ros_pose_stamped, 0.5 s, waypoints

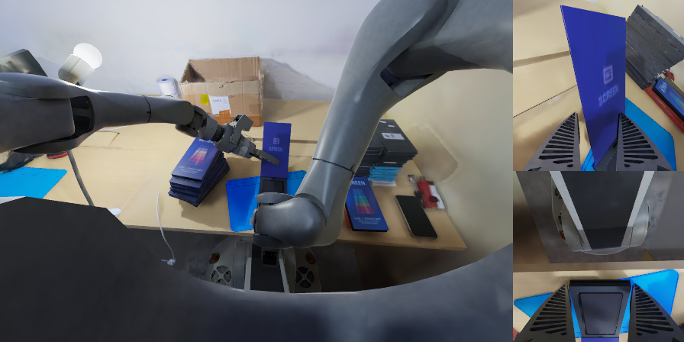R 93 -18 19, 47 -5 -88, 10 100 0, 106. L 345 -21 56, 19 -72 -67, -68 -59 44, 68. Base. Head 0 47. Camera -234 26 623, 68 0 -74, 1 -100 0
right_pose: {position: {x: 0.0930, y: -0.0181, z: 0.0187}, orientation: {x: 0.046, y: 0.969, z: -0.014, w: 0.242}}
right_gripper: {position: 0.1056}
left_pose: {position: {x: 0.3451, y: -0.0215, z: 0.0564}, orientation: {x: 0.861, y: -0.307, z: 0.228, w: 0.334}}
left_gripper: {position: 0.0677}
base: {forward: 0.0000, left: 0.0000, turn_left: 0.000}
head: {pan: 0.000, tilt: 0.822}

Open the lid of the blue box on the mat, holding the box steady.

right_pose: {position: {x: 0.0928, y: -0.0182, z: 0.0189}, orientation: {x: 0.047, y: 0.969, z: -0.014, w: 0.242}}
right_gripper: {position: 0.1020}
left_pose: {position: {x: 0.3671, y: -0.0235, z: 0.0515}, orientation: {x: 0.902, y: -0.137, z: 0.203, w: 0.355}}
left_gripper: {position: 0.0545}
base: {forward: -0.0001, left: 0.0000, turn_left: 0.000}
head: {pan: 0.000, tilt: 0.820}
